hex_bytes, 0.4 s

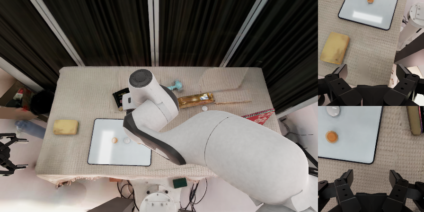R -31 743 268, 4 100 1, -11 -1 99, 63. L -496 674 85, 46 88 12, 26 0 -96, 85. Camera 843, 2 92 39, 100 -2 0

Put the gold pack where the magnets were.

2919EE8018088097C717B800800800800800800005
